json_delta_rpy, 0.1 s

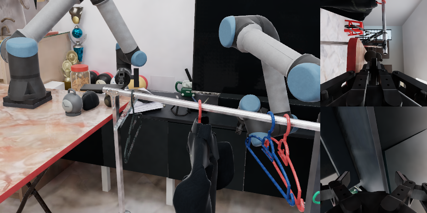R 355 -259 610, 82 12 -55, -56 25 -79, 84. L 233 276 768, -95 -31 0, 0 0 100, 10. Camera -1286 -336 1213, 91 26 -32, 27 -96 0

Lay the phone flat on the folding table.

{"right": {"grip": 1.00}, "left": {"position": {"x": 0.1, "y": 0.2, "z": -4.1}, "grip": 0.00}}
